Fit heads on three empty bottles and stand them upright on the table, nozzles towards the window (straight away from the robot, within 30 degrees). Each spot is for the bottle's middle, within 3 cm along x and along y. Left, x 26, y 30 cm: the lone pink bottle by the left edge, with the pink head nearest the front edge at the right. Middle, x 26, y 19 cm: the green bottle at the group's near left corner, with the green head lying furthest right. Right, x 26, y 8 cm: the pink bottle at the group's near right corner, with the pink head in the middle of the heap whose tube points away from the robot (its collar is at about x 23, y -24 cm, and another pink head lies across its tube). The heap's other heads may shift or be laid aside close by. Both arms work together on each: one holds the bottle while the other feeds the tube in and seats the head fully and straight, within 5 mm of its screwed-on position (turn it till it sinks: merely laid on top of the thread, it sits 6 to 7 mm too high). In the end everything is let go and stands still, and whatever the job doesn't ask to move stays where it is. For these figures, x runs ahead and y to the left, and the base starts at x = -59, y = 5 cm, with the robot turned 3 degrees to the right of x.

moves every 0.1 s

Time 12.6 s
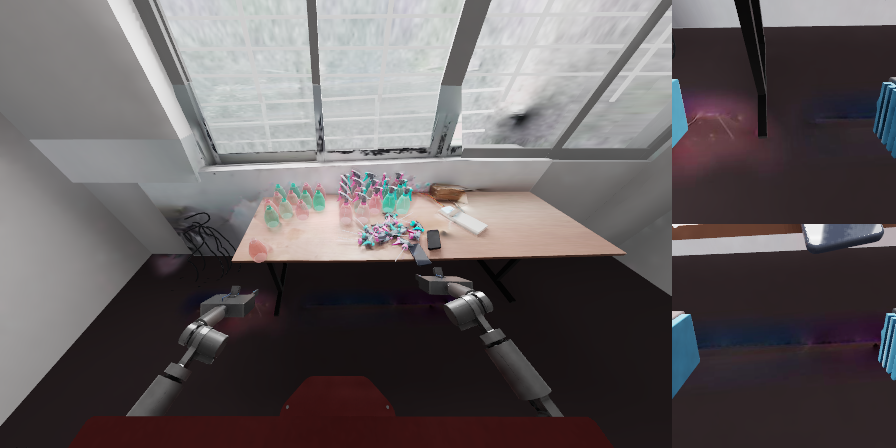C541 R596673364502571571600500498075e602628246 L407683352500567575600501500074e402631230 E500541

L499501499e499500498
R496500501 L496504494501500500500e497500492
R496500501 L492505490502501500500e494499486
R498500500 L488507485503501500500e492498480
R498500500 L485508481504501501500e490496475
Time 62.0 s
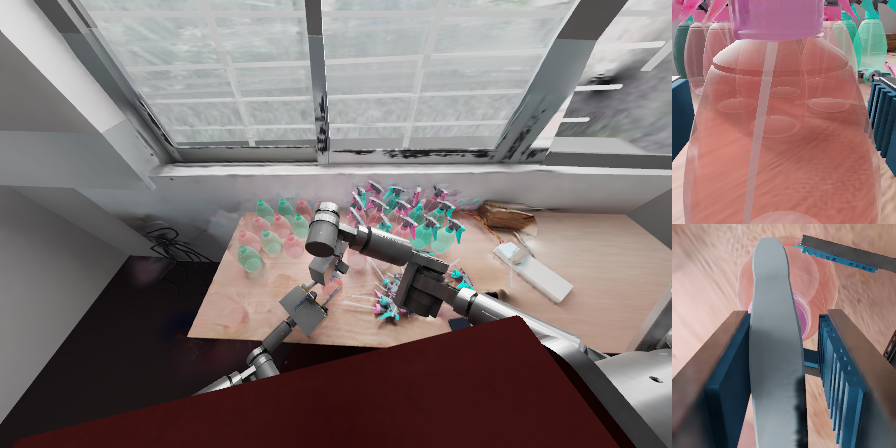C552 R492650311500600501445501417024e548597291 L492666312569499572572501431067e405630215 E489551

R500500501500550500500
R500500500500549500500
R500500500500549500500
R500500500500548501500
R500500500500548501500
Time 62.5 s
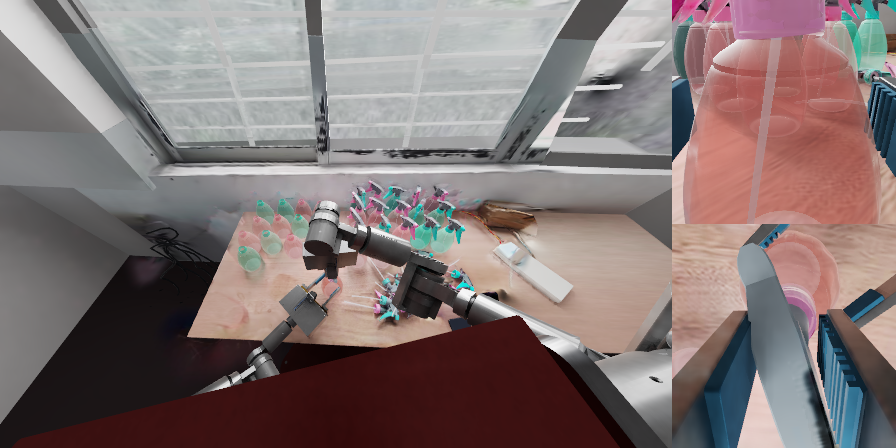C552 R492650312500600501400500499025e547597291 L492666312569499572572501431067e405630215 E489551

R500500500500549500500
R500500500500500500500
R500500500500500500500
R501500501500515500500
R500500500500505500500
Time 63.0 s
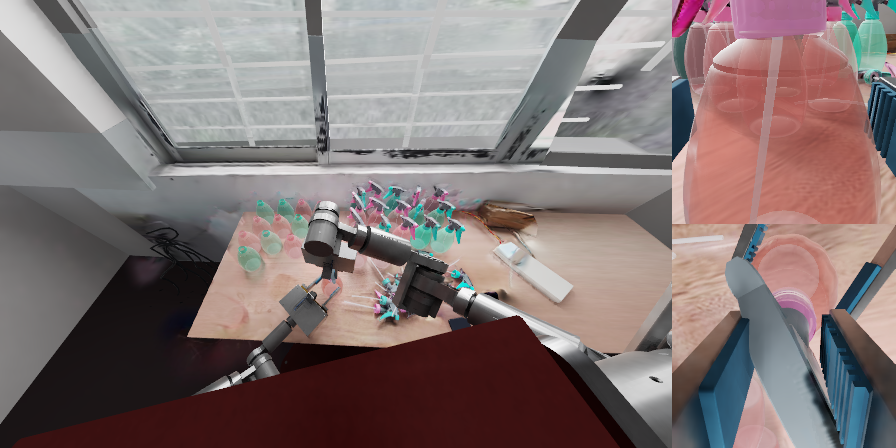C552 R492650311500600501403500524027e547597291 L492666312569499572572501431067e405630215 E489551

hold
R500500500500501500506
R500500501500478500514 L500500499500500500514
R500500501500454499500 L500500500500500500508
R501500501500472499488
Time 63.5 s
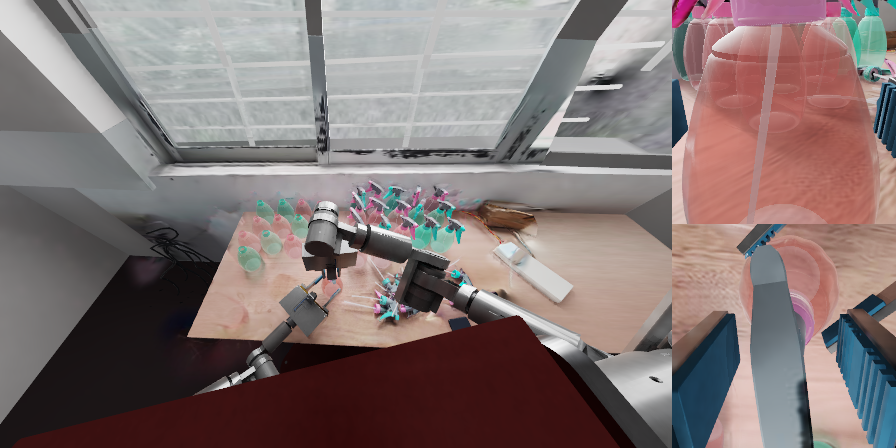C552 R492650311501600500401501488035e548595293 L492667311569500572572501431074e405630215 E489551

R500500500500495500488 L501498500
R500500500500500500488e505496506
R500499500500500500488e505495507
R501498501500499500488 L500498501
R500499500500500500490 L501497501e505501495
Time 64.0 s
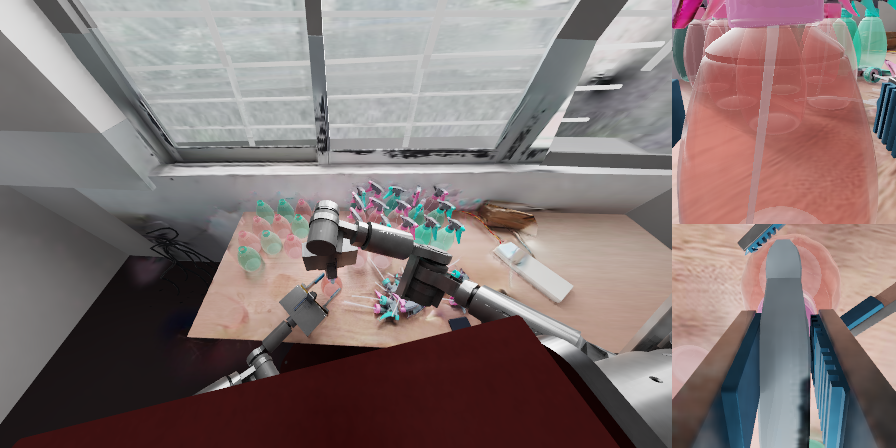C552 R492650312501600501401501486018e549594295 L492666312569500572572501431074e405630215 E489551

R500499500500500500490 L502497501e506501495
R500498500500500500494 L501497501
R500498500500500500494 L501497502
R500498500500500500494 L502497502
R500498499500500500504e504495506 L502497501
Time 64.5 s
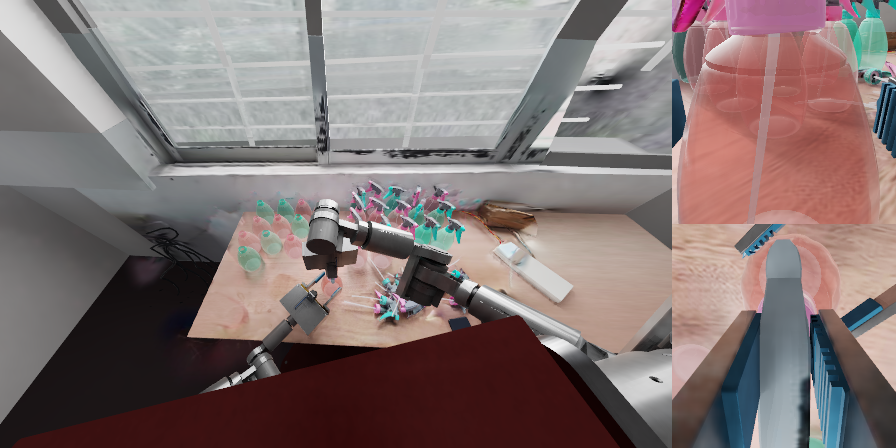C552 R492649311501600500401501486018e549594295 L493665312569500572572500431074e406630213 E489551

R500498499e504494507 L501497501
L501497501
R500500500500514500500
R500500500500529500500
R500500499500518500500 L500500500500500500494
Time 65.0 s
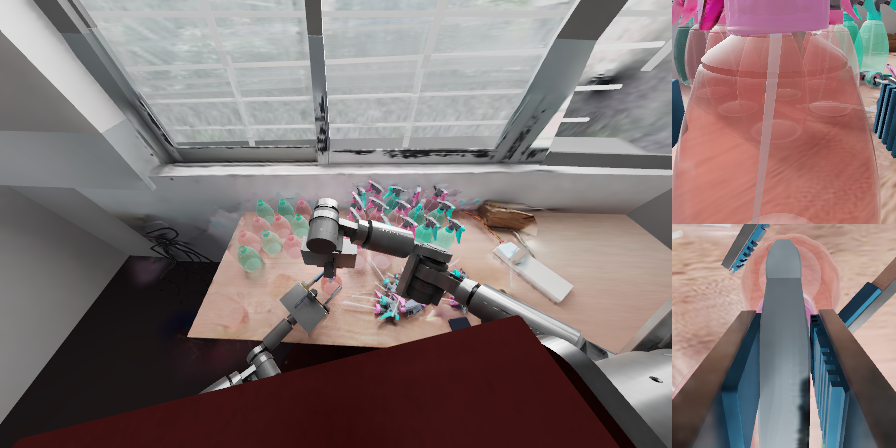C552 R492648312500600501401500510018e549593295 L493664313569500573573501431073e407630213 E489551

R500500500 L500500500500500500494
R500499500 L500499500500500500488
L500499500500500500488
R500499500500499500521 L500499500500500500488e505500497
R500499500500499500521e504495506 L500500500500500500488e505500497
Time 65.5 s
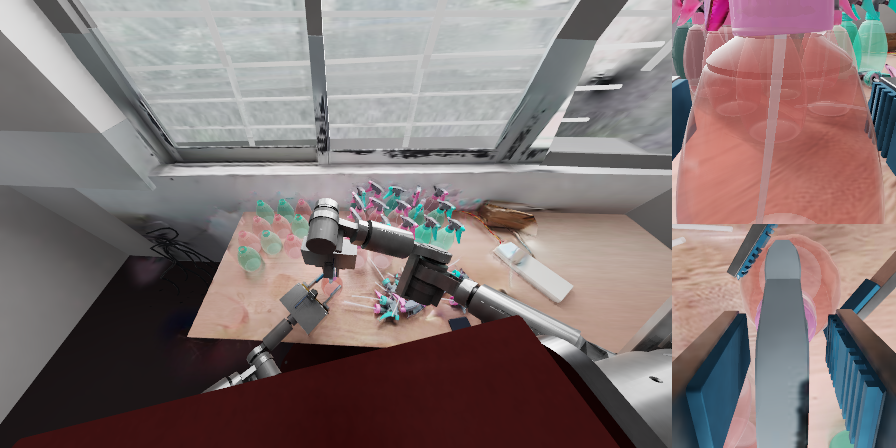C552 R492648311501600500401501511035e549593295 L493664313569500572572501431067e407631212 E489551

R500500500500500500507e504496505 L500500500500500500494
L500500500500500500494
L500500500500500500494
L500500500500500500504
hold
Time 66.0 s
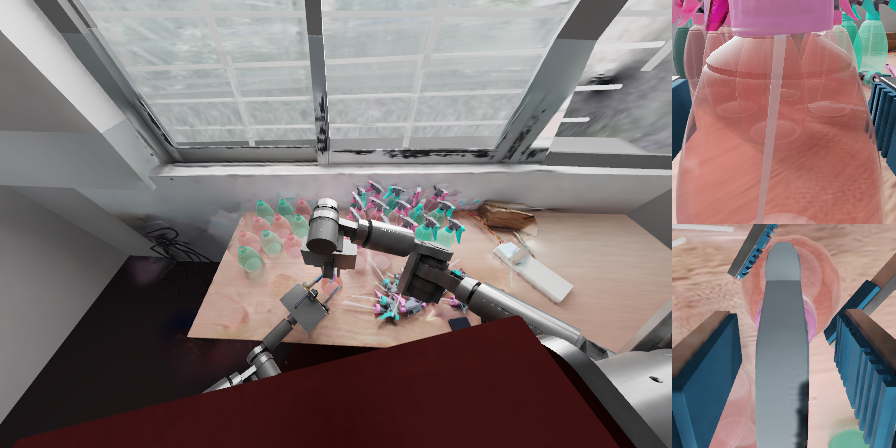C552 R492648311501600500401501511038e549592296 L493664313569500572572501431067e408631212 E489551

hold
hold
hold
R500481500
R500462500
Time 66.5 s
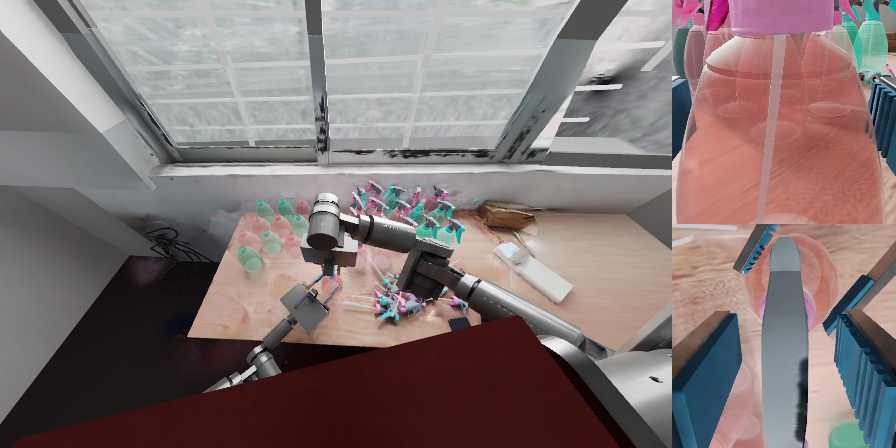C552 R492643312501600500401501512038e550590298 L493664313569500572572501431067e408631212 E489551

R511462496
R522467492
R530471490
R532474489
R533475488
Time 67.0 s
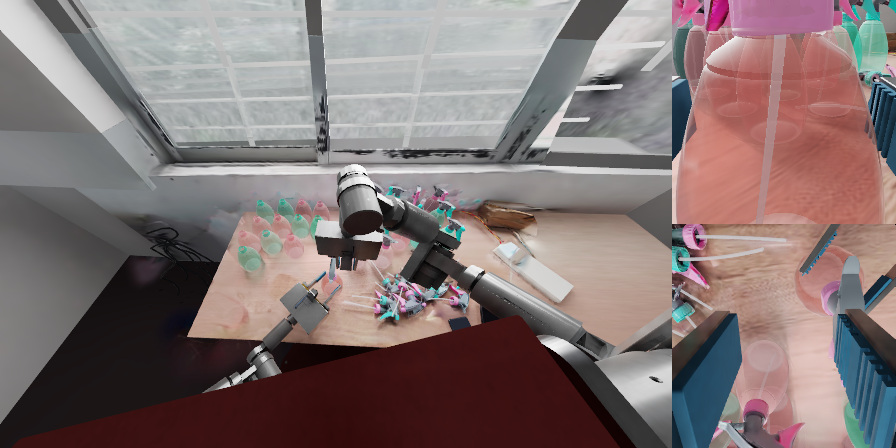C552 R505625307500600501401500511038e554588302 L493664313569500572572501431067e408631212 E489551

R533475489
R518486494500476500500
R504497499500453500500e514487514
R500500500500449500500e513486513
R500500500500449499500
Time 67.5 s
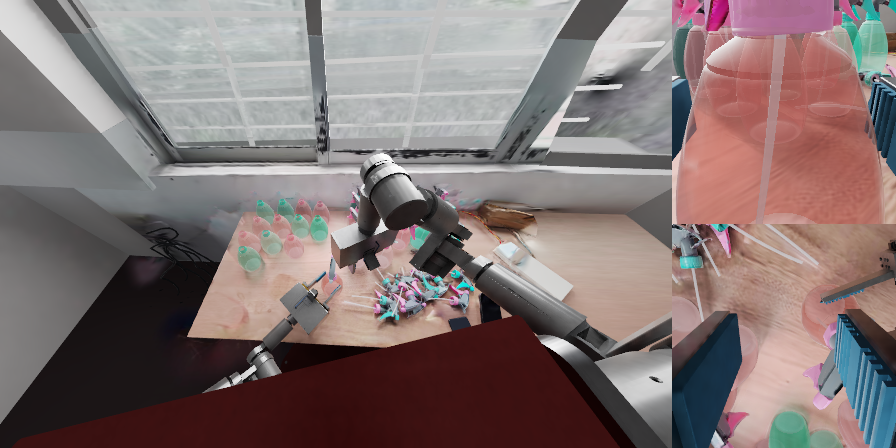C552 R512620304500600501415501447038e559585306 L493664313569500572572501431067e408631212 E489551

R501500500500449499500
R501500500500449499500
R500500501500449499500e500500500
R500500500499450500500
R500500500499449500500
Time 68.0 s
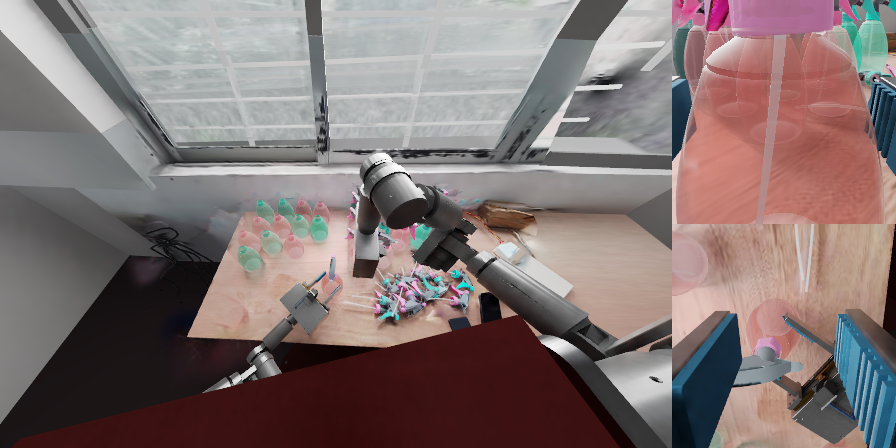C552 R512620304500600500501500400038e561582308 L493664313569500572572501431067e408631212 E489551

R500500500500449499500
R500500500500450499500
R500500500500450500500
R500501500500472500500
R500500500500496500500
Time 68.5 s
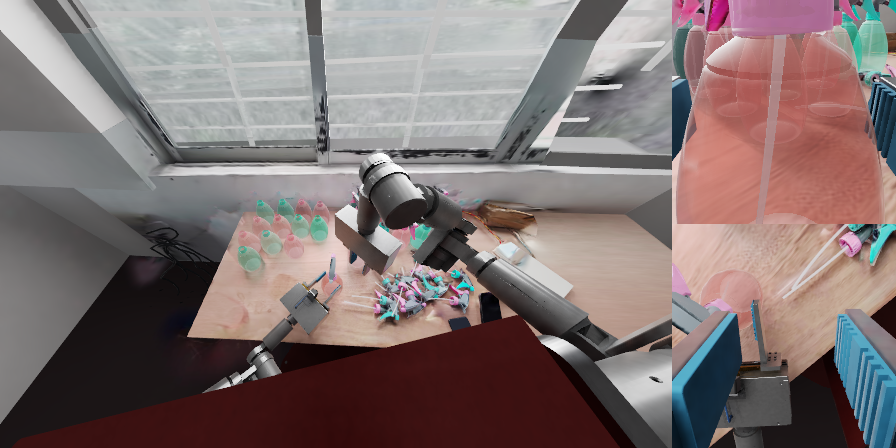C552 R512620304501600500569500427038e561582308 L493664313569500572572501431067e408631212 E489551

hold
hold
R501502500499499500500e501501500
R505506501497499499500e507502502
R510511502494499499500e515504503
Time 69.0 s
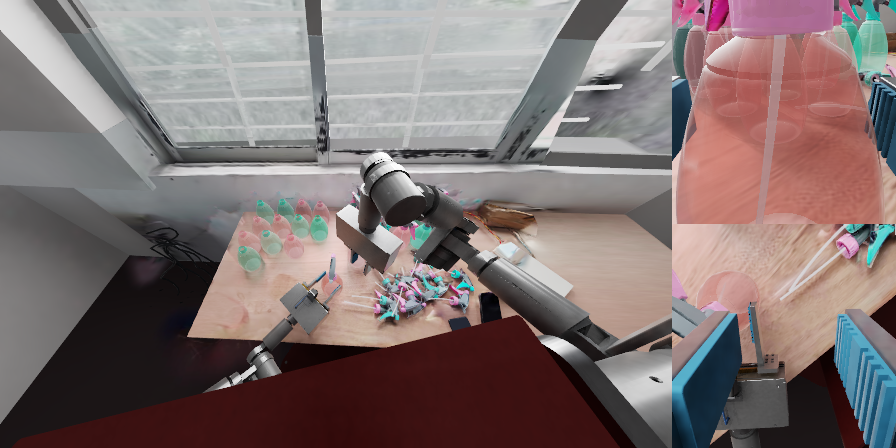C552 R514622305501600497570497428038e564583308 L493664313569500572572501431067e408631212 E489551

R515517502491498500500e523507504
R520521502489498501500e530509504
R525524501487499502500e537510503
R528527500485499503500e542510501
R531528500484500505500e547510498
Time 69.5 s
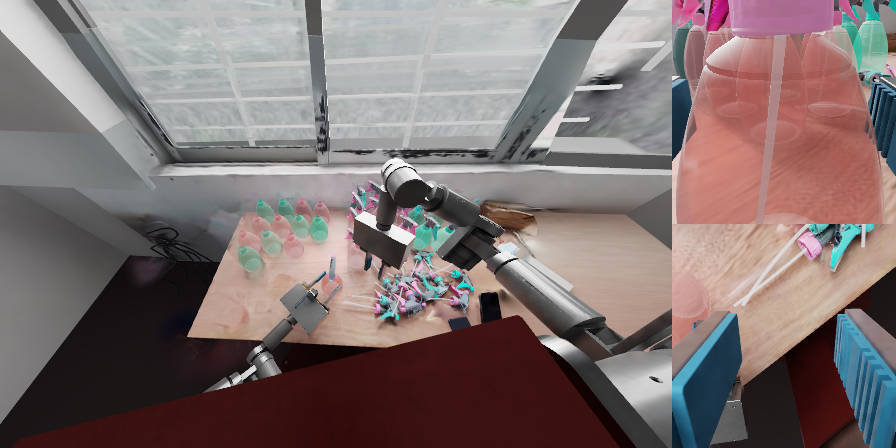C552 R526634305498596474573484434038e582587309 L493664313569500572572501431067e408631212 E489551

R535528501484502507500e552510494
R536528500484504509500e556508490
R538527501485507511500e557505485
R540525503488510513500e560503480
R543523505491512513500e559499475
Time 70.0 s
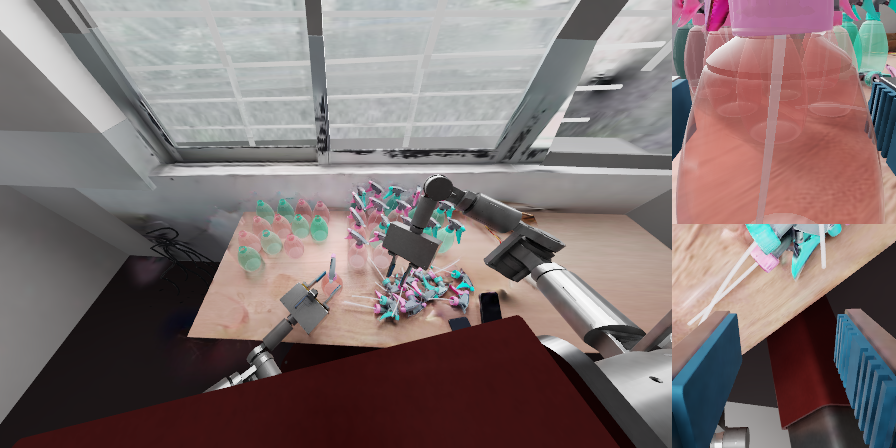C552 R546649306474583451571482432038e612590301 L493664313569500572572501431067e408631212 E489551

R547522508494514513500e557495470
R551521513498516513500e555491466
R556519516502517511500e551487463
R561517517506518508500e546484461
R567514518508519505500e542480460
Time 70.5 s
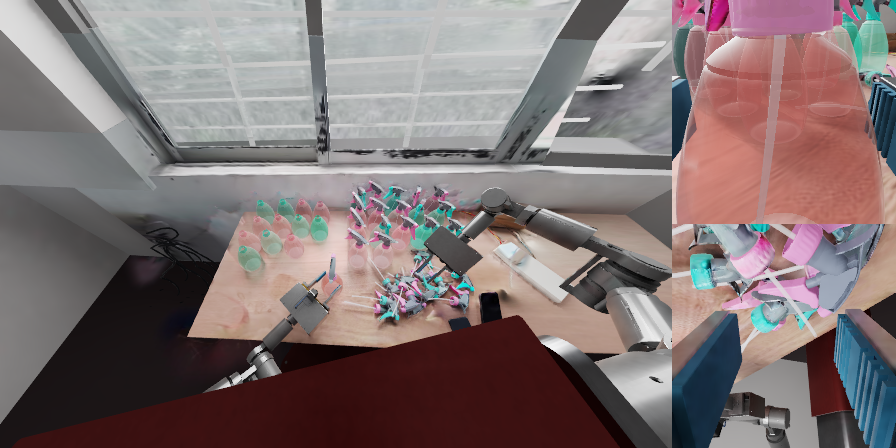C552 R575659313444576466550498413038e640584283 L493664313569500572572501431067e408631212 E489551

R572512518510519502500e536477461
R576508517512518499500e531475461
R576505513512516497500e525475464
R575501510512514495500e520476467
R570498507511512493500e515477471
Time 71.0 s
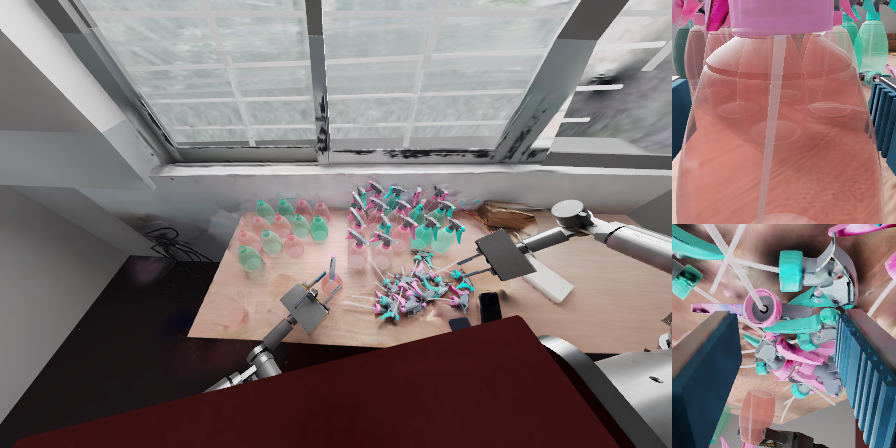C552 R615662321442582501524518405038e654572264 L493664313569500572572501431067e408631212 E489551

R562496504510510493500e511479475
R551495501508507493500e508483480
R538495500505505495500e505488486
R522497500503503497500e502494492
R507499500e501497496
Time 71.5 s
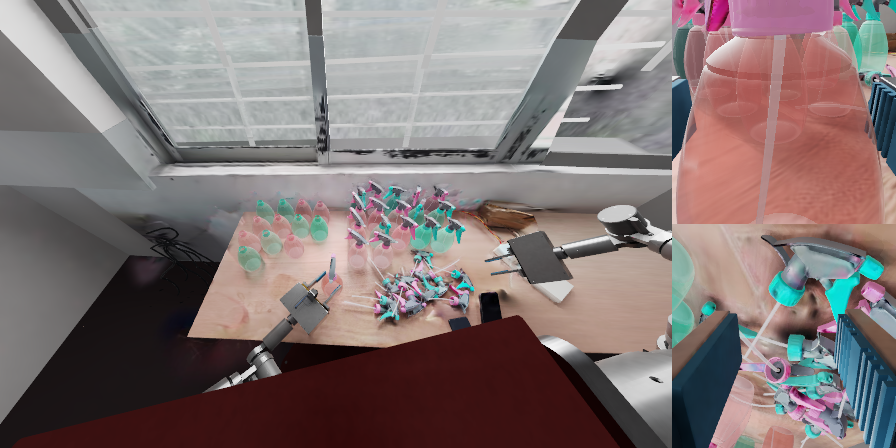C552 R635660322451586516516527405038e657564256 L493664313569500572572501431067e408631212 E489551

hold
hold
hold
hold
L494500502500499500500e499500499
L477499508501497499500e495500497
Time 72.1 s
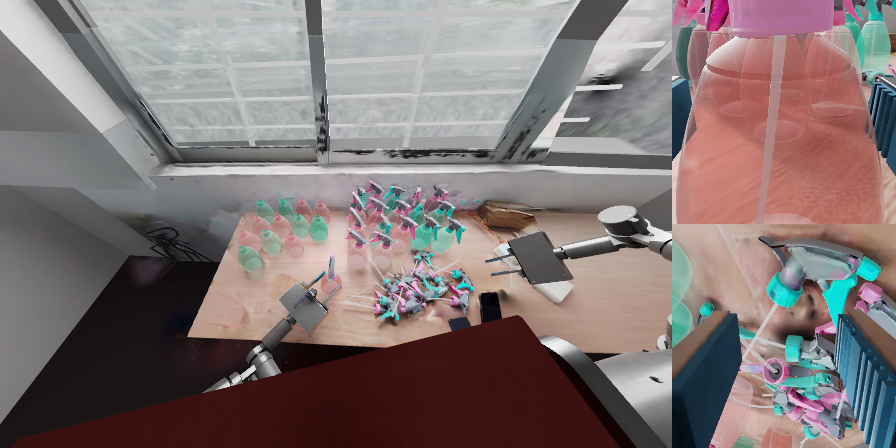C552 R635660322451586516516527405038e657564256 L490663314568499573573500432067e407630211 E489551

L458498513502495498500e491500494
L442498514502494498500e487499491
L432498511502494498500e485498488
L427498506503495500500e484498487
L428498500502497501500e483497486
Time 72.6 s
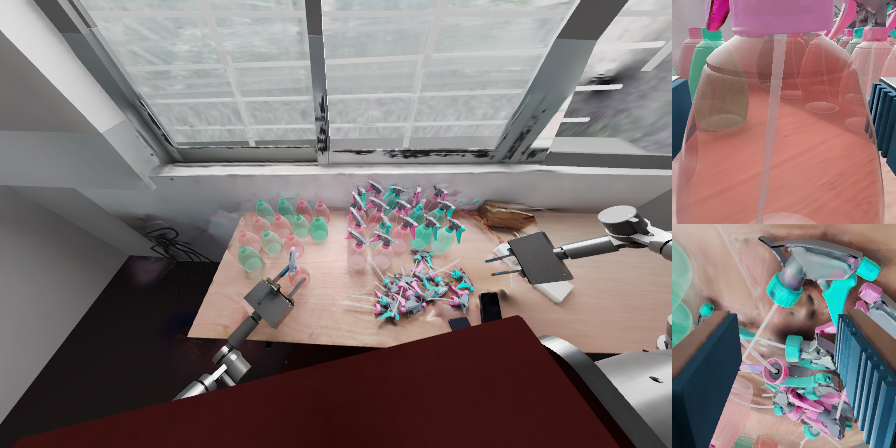C552 R635660322451586516516527405038e657564256 L457662319560494580580499440067e400630206 E489551

L435500494500499502500e484496486
L443502489499500503500e486496487
L453504487497501503500e488496489
L465505489497501503500e491497492
L480503493e495498496
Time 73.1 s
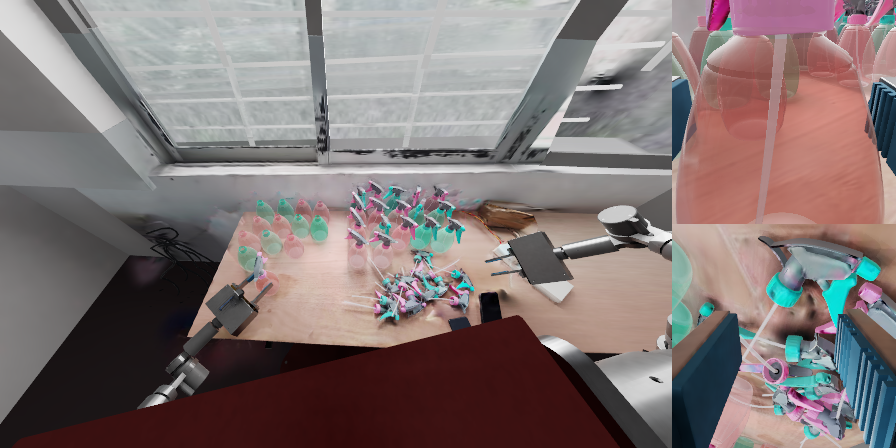C552 R635660322451586516516527405038e657564256 L431663314561499580580501439067e393628200 E489551

L493501498e498499499
hold
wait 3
L500502500
L500503500
L500503500
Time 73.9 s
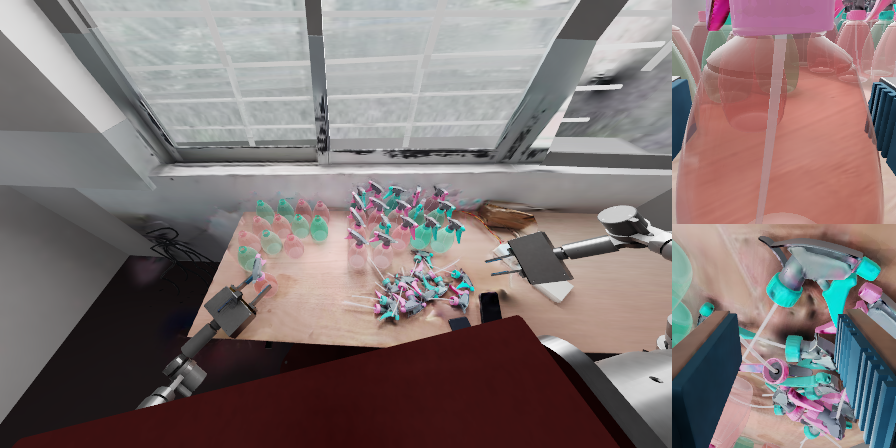C552 R635660322451586516516527405038e657564256 L430665313561500579579500439067e393628200 E489551

hold
L500502500
L500503500
L500503500
hold
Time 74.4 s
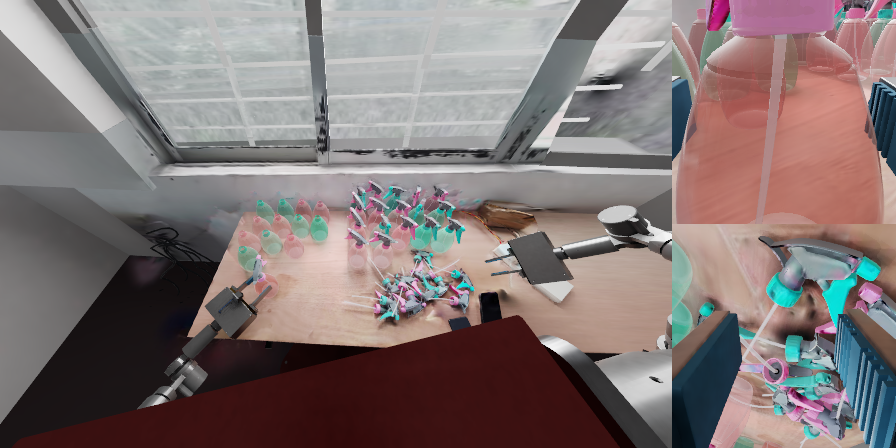C552 R635660322451586516516527405038e657564256 L430666313561500579579500439067e393628201 E489551

L500502500
L500503500
L500500500
L500500500
hold
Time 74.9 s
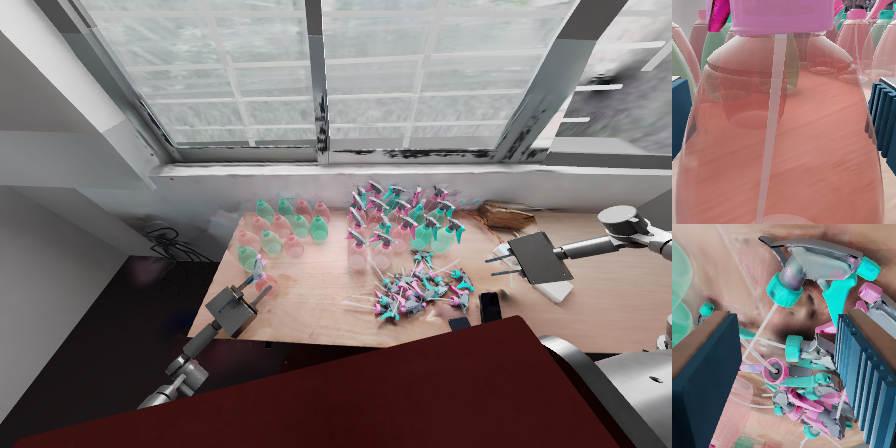C552 R635660322451586516516527405038e657564256 L430666313561499579579500439067e394628202 E489551

hold
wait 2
L500500500500500500514
L500500500500500500508
hold
hold
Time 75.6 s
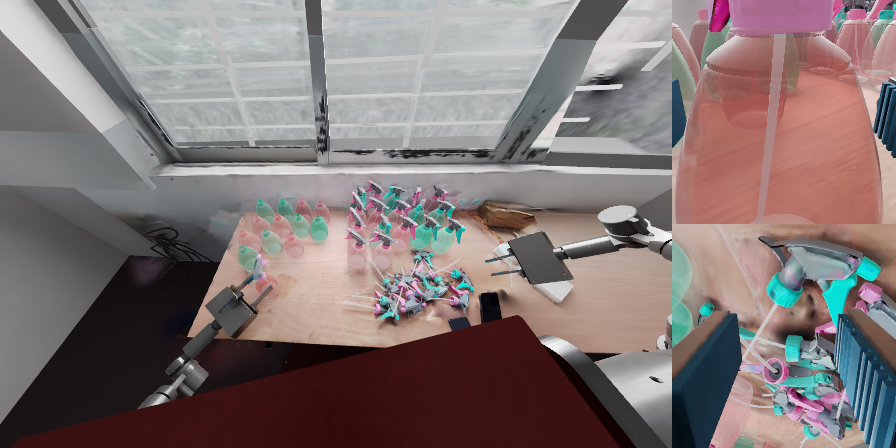C552 R635660322451586516516527405038e657564256 L430666313561499579579500439074e393627200 E489551

L488486484
L476472469
L473469465
L473472464
L485485478
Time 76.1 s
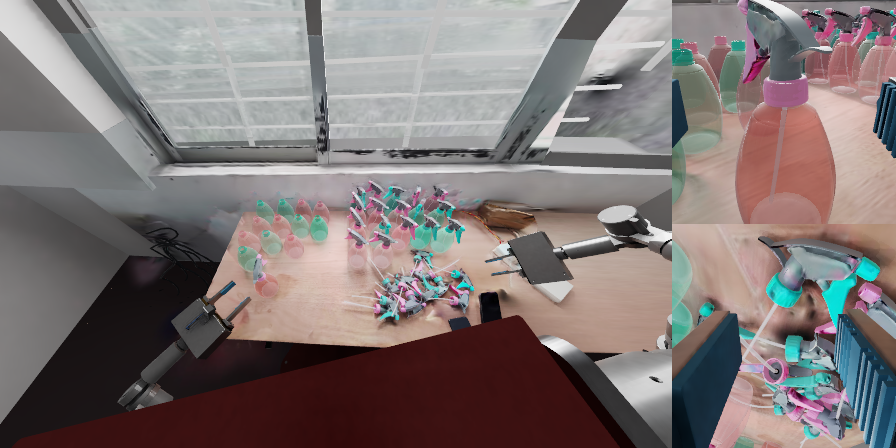C552 R635660322451586516516527405038e657564256 L419653298561500579579501439074e386622184 E489551

L497498494
hold
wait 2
L497500503499500500500e497499501
L489501512496499502500e488497504
L479501522493497505500e478494507
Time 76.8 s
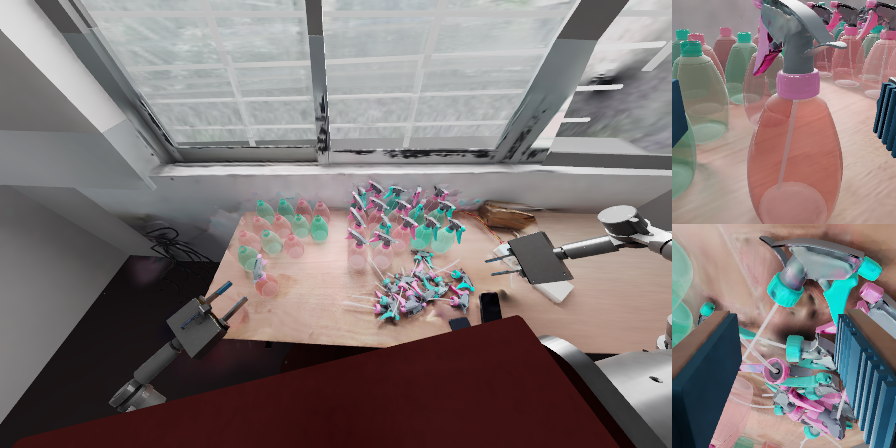C550 R638657327451586516516527405038e660561262 L418651308560505580580499440074e384617191 E489551

L471500528492495506500e472491509
L467497530491493506500e468488511
L465494530492492506500e468486511
L468491527494493506500e471486512
L475491521495494504500e477487510
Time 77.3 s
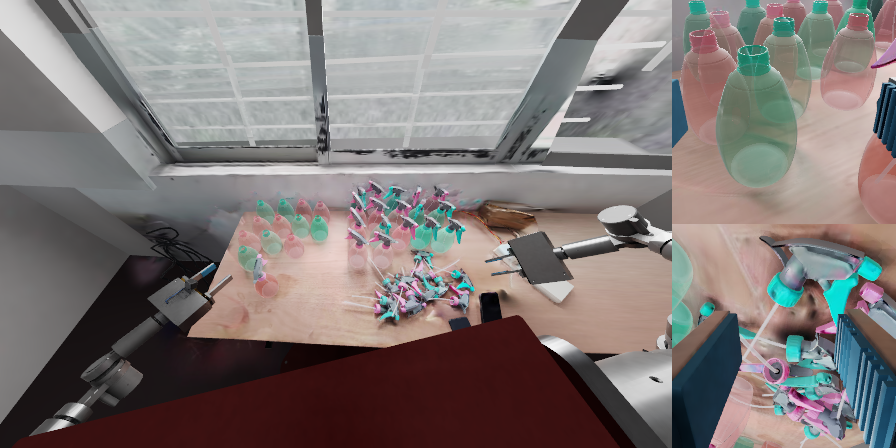C550 R638657327451586516516527405038e660561262 L401648323548522585587500451074e370611196 E489551

L484494513497496503500e486492506
L495498504e495497502
hold
hold
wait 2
R496505502498504502500e499505504
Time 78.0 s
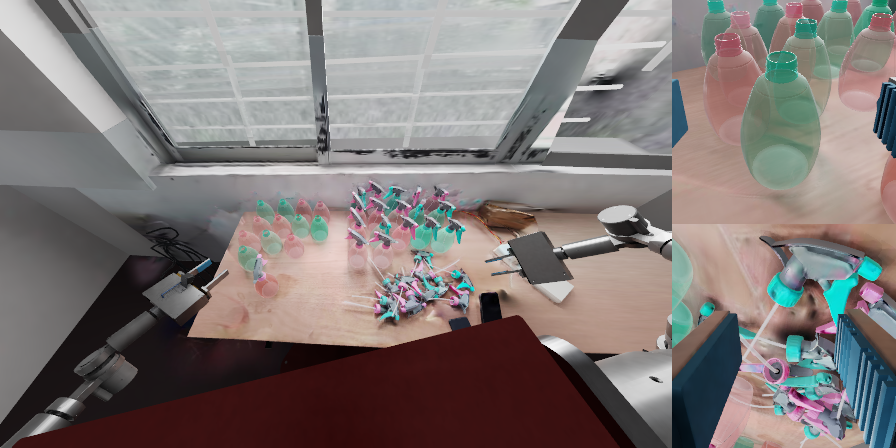C550 R638657328451586517514527405038e659563263 L398646325545524586588500453074e366609197 E489551

R487519507492512507500e495516514
R475534510487520512500e489528524
R468541510484524514500e485534524
R470539506485522513500e484534520
R479527502490514509500e488523511
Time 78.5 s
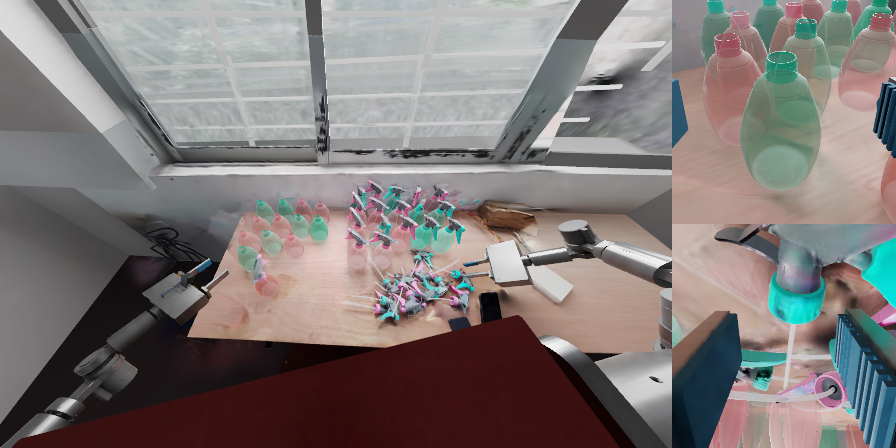C552 R623677327440578517476503403038e651578266 L395649318545524586589501454074e364612190 E489551

R491511500496505503500e495509504
R497502500
hold
hold
hold
L501502501500500499500e501501502
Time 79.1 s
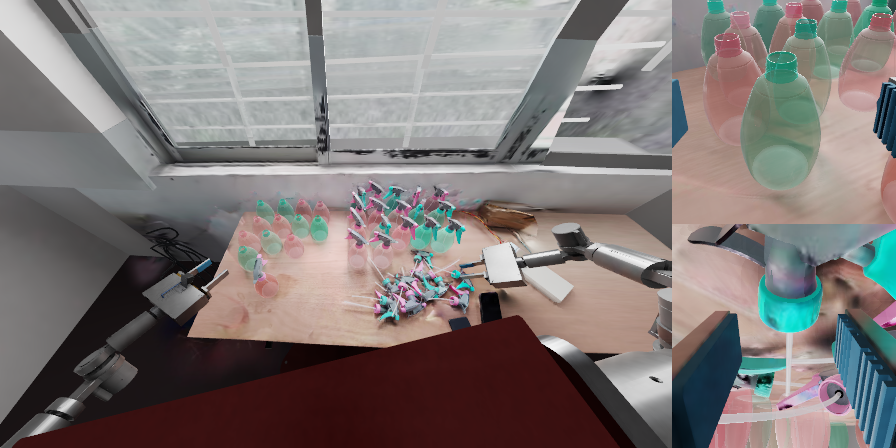C552 R621679326439578517473500404038e650580267 L395649318545524586589500454074e364613191 E489551

L505508505500501497500e503505508
L510515510501502494500e505509517
L514518515503502493500e508512524
L517518519504502492500e510513530
L517516523506501492500e511512536
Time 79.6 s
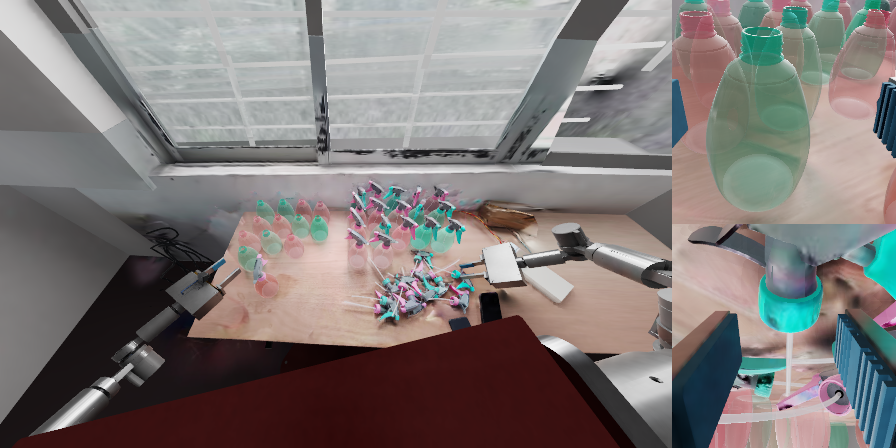C550 R624676332439578517473500404038e653578273 L405656332550515585586494450074e370614209 E489551

L516512527508500494500e511509539
L513508528508499497500e511507539
L508505527508497499500e511504536
L504503524507497501500e510501532
L503501518505498501500e507500524
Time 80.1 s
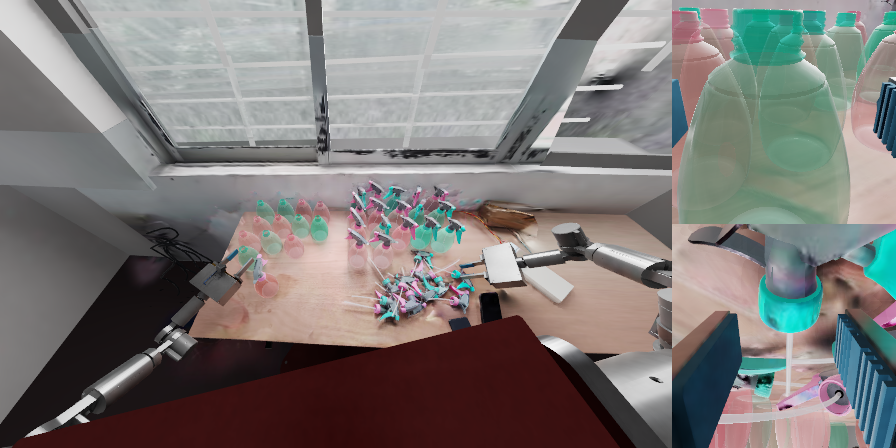C550 R624676332439578517473500404038e653578273 L410660345548502588588499452074e376617228 E489551

L501499512504498501500e504499515
L501499505e502500505
hold
hold
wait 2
R500501500 L500501500
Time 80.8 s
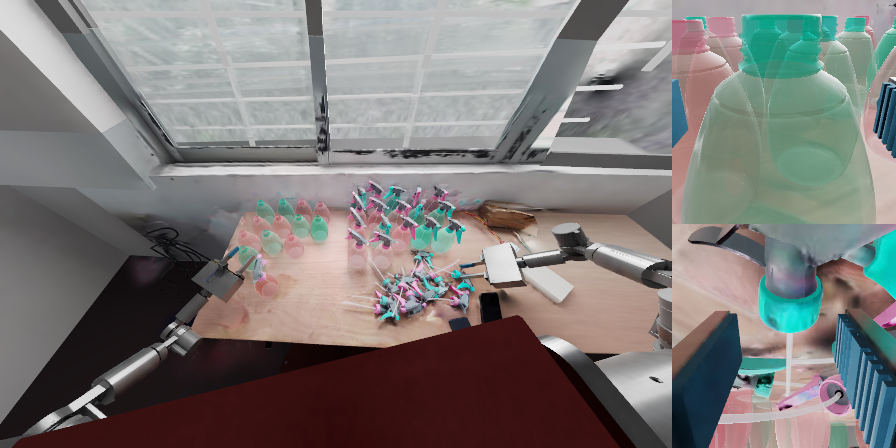C550 R624676332439578517473500404038e653578273 L410660347547500588588501453074e377617231 E489551

R500502500500501501500 L500503500
R499502500 L500503501
R499502500 L500503501
R499502500500500501500 L501504500499500500500
R499503500 L501504500
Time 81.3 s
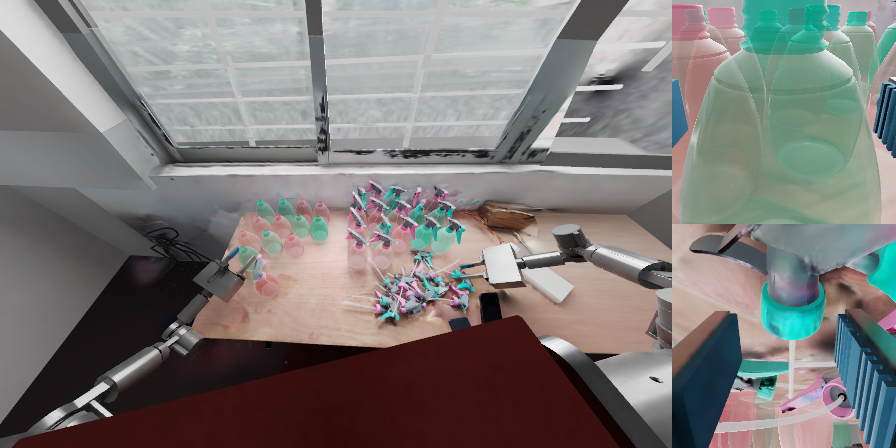C550 R625677333439577518471500404038e653579273 L410662348546501589589500454074e378617233 E489551

R499502500 L500503501
R499502500501501501500 L500502501500500499494
R499503500 L500500500500500499494
R499504500500501501500 L500500500500500500488
R499504501e496510499 L500500500500500500488
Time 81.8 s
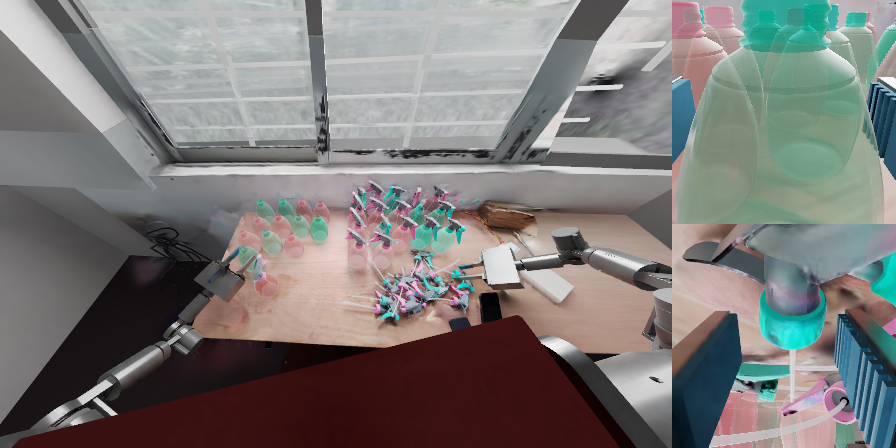C550 R624678333438576520470500405038e652580273 L410662348547500588588499453065e378617234 E489551

R499503500e497509498 L500500500500500500488
R498502501501500501500 L500501500500500500494
R498504500 L500500500500500500488
R498504500 L499500500500500500494
R499503500 L500500500500500500494
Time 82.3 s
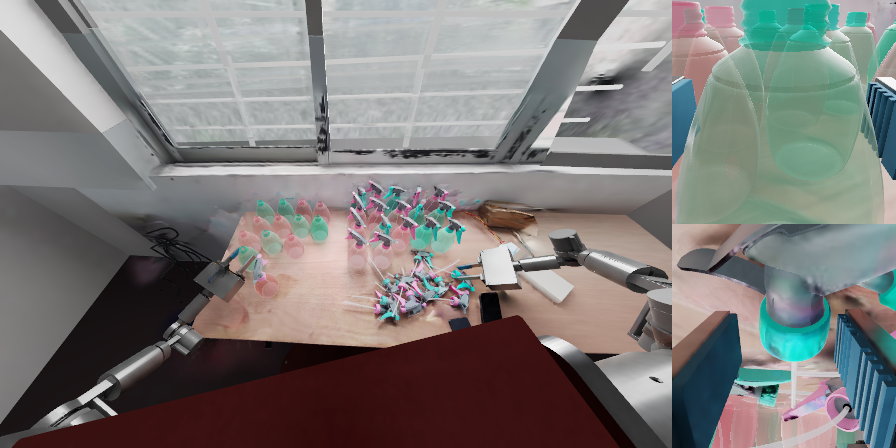C550 R624680333437575520470500405039e651583273 L410662348547500588588499453064e378617234 E489551

R499502500 L500500500500500500494
R498503500 L500500500500500500504
R498503500
R498503500
R499504501
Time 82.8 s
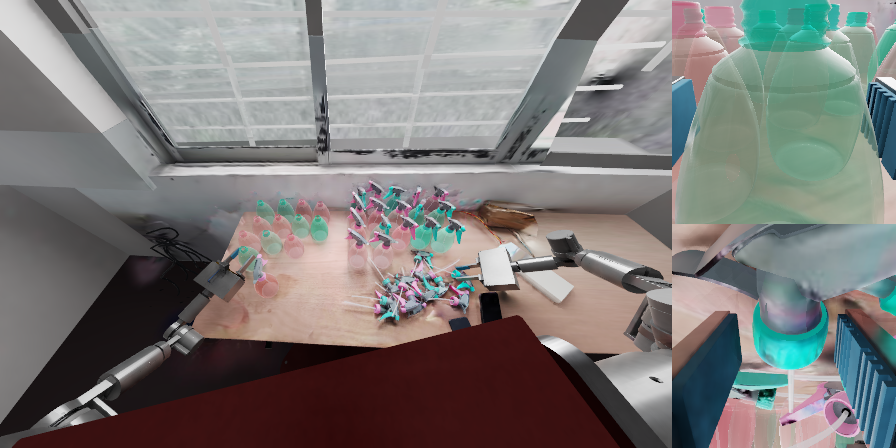C550 R623681333437575520470500405039e650584273 L410662348547500588588499453064e378617234 E489551

R499503501
R498502500
R498503500
R499503500
R498503501
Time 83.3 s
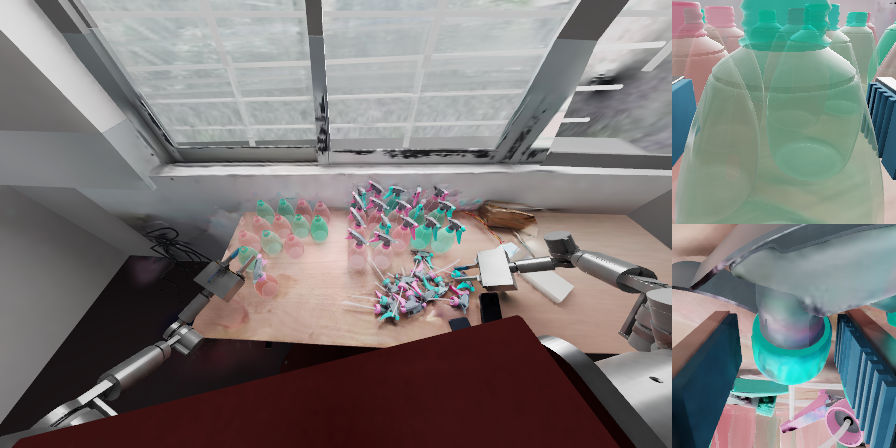C550 R622683333437575520470500405039e649585274 L410662348547500588588499453064e378617234 E489551

R499503500
R499501500500500501494
R500500500500500501494
R500500500500500500488
R500500500500500500488
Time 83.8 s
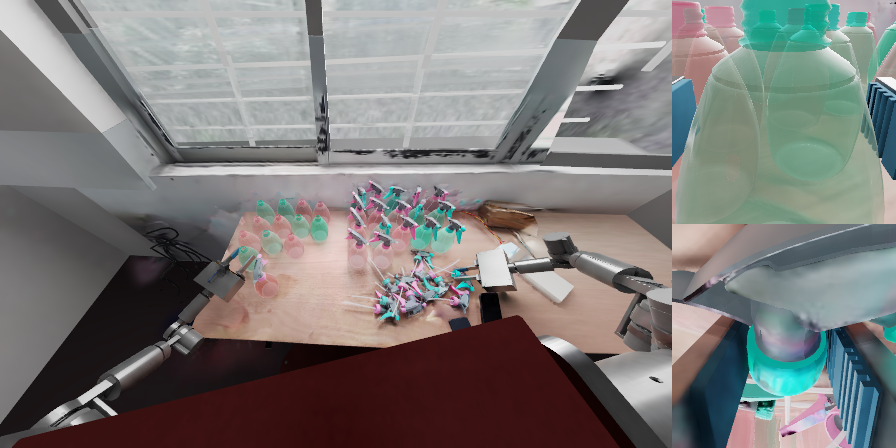C550 R622684333437575520470500405030e648586274 L410662348547500588588499453064e378617234 E489551

R500500500500500500488
R499500500500500500494
R500500500500500500494
R500500500500500500494
R500500500500500500504
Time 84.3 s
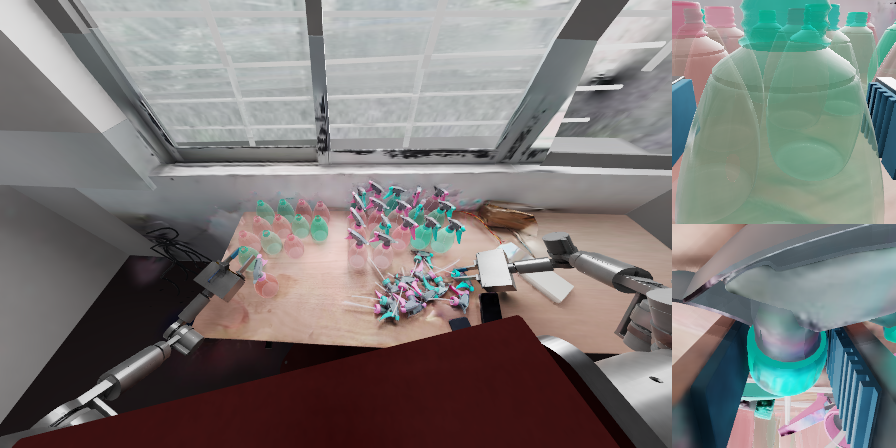C550 R622684333437575520470500405030e649584273 L410662348547500588588499453064e378617233 E489551

R506489498497500492500 L499480500
R513477496495500484500 L498460500
R513473494496499484500 L497457497
R513474495497500486500 L497457498
R504473493498499491500 L504456498
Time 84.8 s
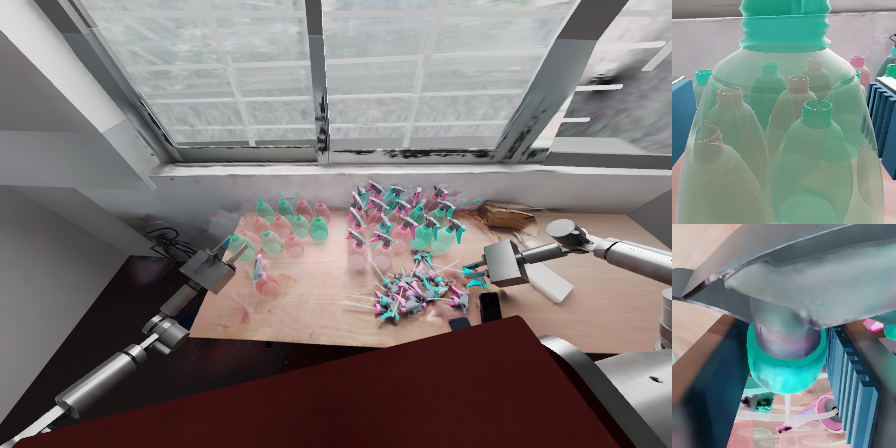C552 R623675324456589513470499405030e655572261 L407643342546500589589500454064e366617215 E489551

R497473492499499495500 L509456498500501501500
R492473491 L519461497500502501500
R490473492 L527467496500503500500
R488472491 L534472495500503500500
R487472490 L537475495500503500500
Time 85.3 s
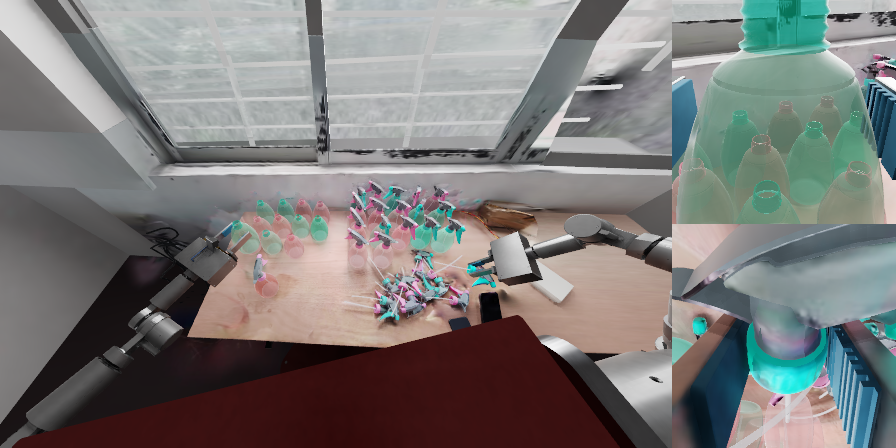C552 R618660319458590512470499405030e658563254 L420624340550500587587500450064e365616211 E489551

R488472490 L538476494500503500500
R488473491 L538475494500503500500
R488474491 L538475495500503500500
R488474491 L538474495501503500500
R488473491 L538474495501503500500
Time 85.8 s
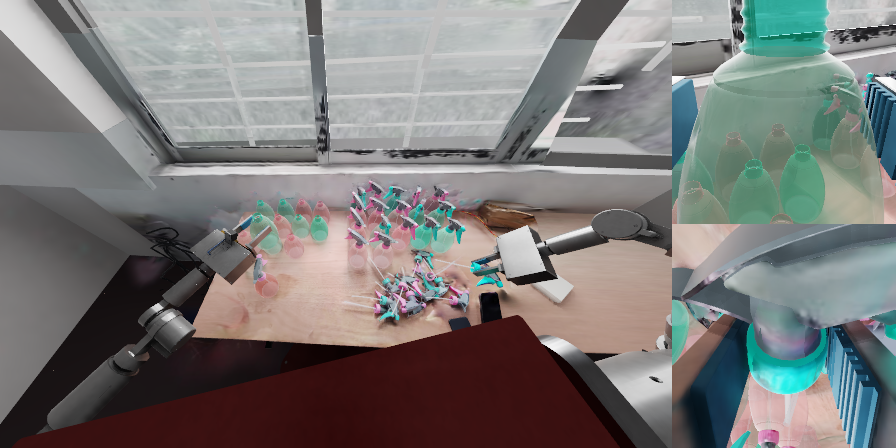C550 R613642320458590513469499405030e662553253 L444608343555501583583500445064e375618221 E489551

R488473491 L538475495500503500500
R488474491 L539474494500503500500
R488473491 L538474495500503500500
R493485495491521503500 L522486497
R499497499481542506500 L505496500
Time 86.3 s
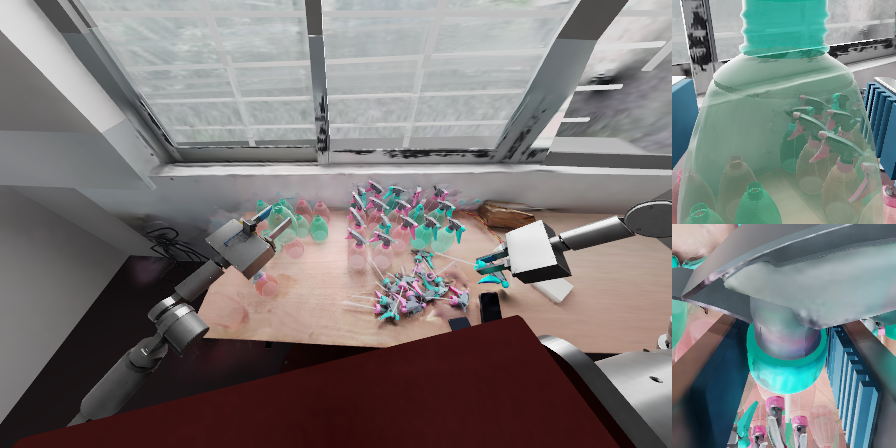C552 R605634310459590513448488415030e659553242 L457600334559500581581500441063e382624221 E489551

R500500500479546506500
R500500500479546506500 Le494497502
R500500500479545507500 Le493497502
R500500500479546507500
R500500500479547507500
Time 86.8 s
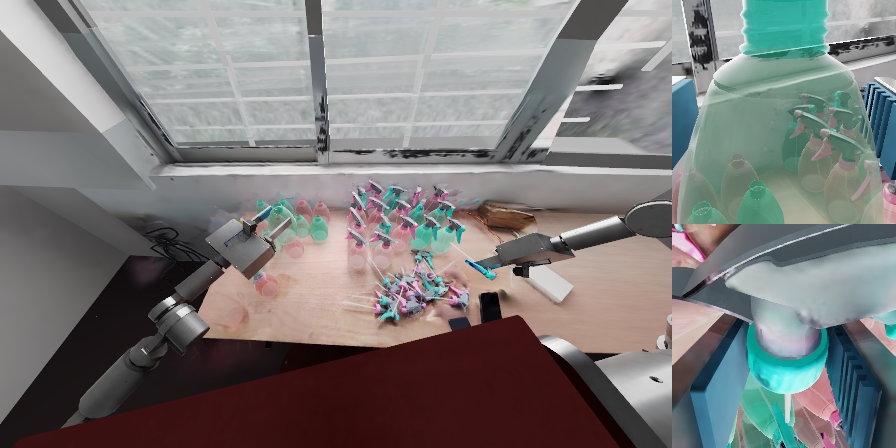C552 R605634310459590513409459500030e659552242 L457600334558501581581500442063e381624221 E489551

R500500500479546507500
R500500500479546507500
R499500500479546507500
R500500500479546507500
R500500500479546507500
